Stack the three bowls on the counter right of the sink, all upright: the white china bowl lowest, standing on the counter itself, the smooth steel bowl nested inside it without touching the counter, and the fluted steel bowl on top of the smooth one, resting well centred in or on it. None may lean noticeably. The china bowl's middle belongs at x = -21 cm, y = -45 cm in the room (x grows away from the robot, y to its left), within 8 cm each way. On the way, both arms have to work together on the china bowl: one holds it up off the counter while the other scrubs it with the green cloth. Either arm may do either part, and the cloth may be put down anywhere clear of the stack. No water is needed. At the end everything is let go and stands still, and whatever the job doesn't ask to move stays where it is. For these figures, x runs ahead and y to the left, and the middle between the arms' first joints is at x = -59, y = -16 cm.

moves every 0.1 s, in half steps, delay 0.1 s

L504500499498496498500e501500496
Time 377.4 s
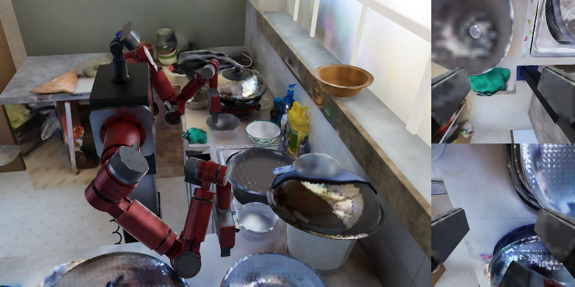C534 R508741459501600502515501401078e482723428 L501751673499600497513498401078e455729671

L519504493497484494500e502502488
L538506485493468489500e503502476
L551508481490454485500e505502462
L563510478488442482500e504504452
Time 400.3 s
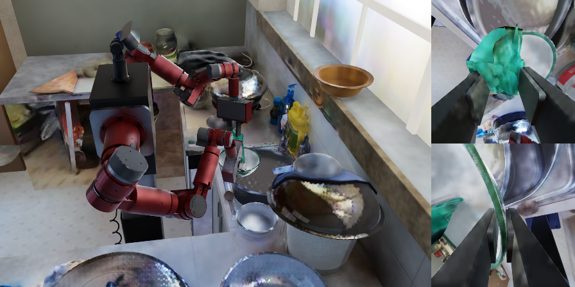C534 R523753564513589543474545415007e483721482 L523729600501598479581487443032e483693658

L500530488
L500530488
L499520494
L499520494
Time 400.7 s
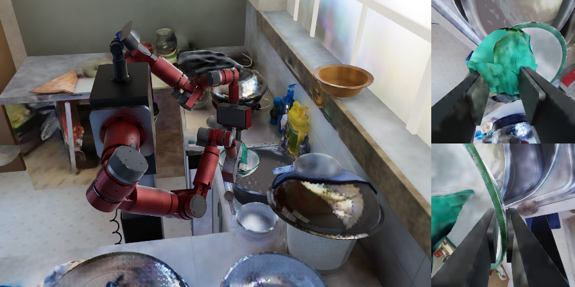C534 R523753564513589543474545415007e483721482 L523735597501598479581487443032e482697656

L501526490e490522485
L499530490e488526482
L498530486
L499518492
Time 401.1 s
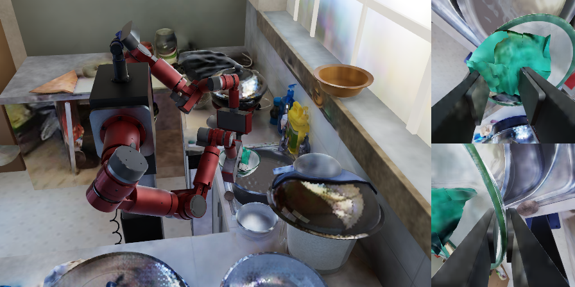C534 R523753564513589543474545415007e483721482 L524740595501598479581487443032e480701654

L499516494
L501526492
L499530490
L499528490e488522482
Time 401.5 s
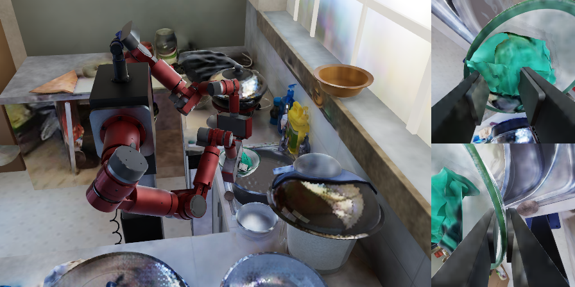C534 R523753564513589543474545415007e483721482 L524745593501598478581487443032e479703653

L499518494e488520482
L496506483
L497500475
L498500473
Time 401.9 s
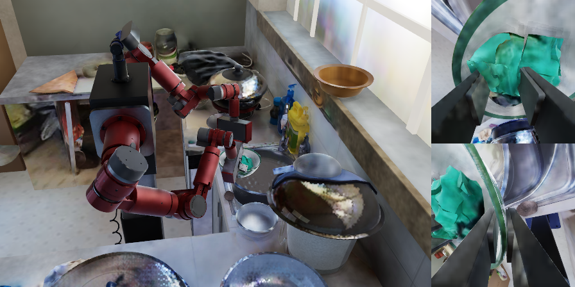C534 R523753563513589543473545415007e483721482 L524748591501598479581487443031e478705649

L497500477
L507500481
R497498504 L517498480e500490472
R495496505 L521498479e500486468
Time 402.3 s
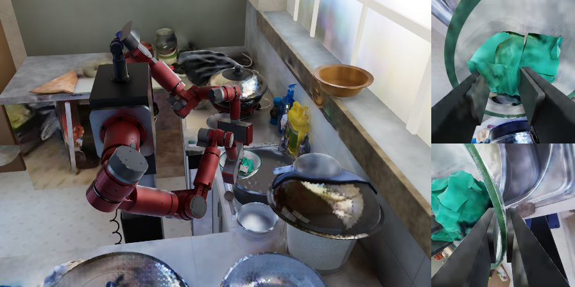C534 R524753562513590542472544415007e483721481 L525748588501598480581487443031e478703646

R495496505 L515498480
R497496506 L517496496
R499496506 L520498505
R499496504 L523500509
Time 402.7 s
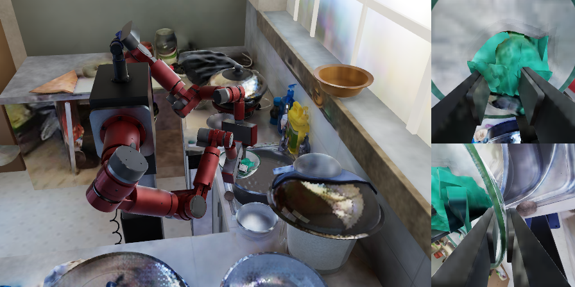C534 R523753563513590543473545415008e483721481 L529747585501598479581487443031e479700642

L521498509
R497498504 L512498518
R497498504 L504500527
L504502531
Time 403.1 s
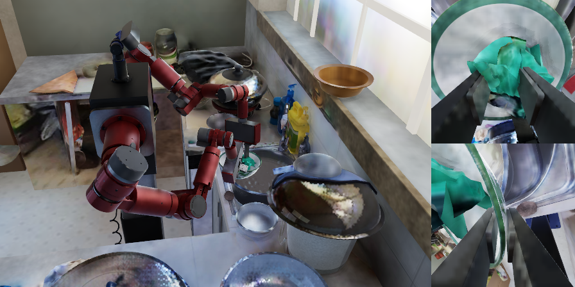C534 R524753563513590543473545415009e483721481 L532747588501598478580487442031e480698643

L503502525
L491500519
L481500518
L479504517
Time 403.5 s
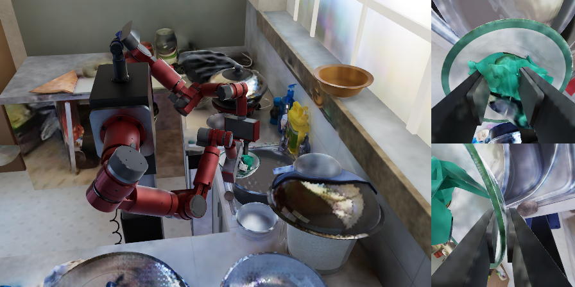C534 R523753564513589543474545415008e483721482 L531747592501598479581487442030e480700647

L482504512
L482502502
L477502493
L475504489
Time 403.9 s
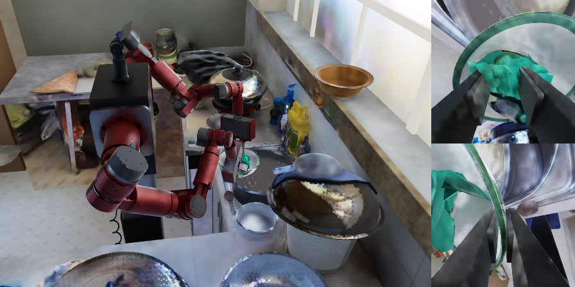C534 R523753564513589543474545415007e483721482 L527747594501598479581487443030e478704649

L479502491
L490500485
L497502475
L496502471
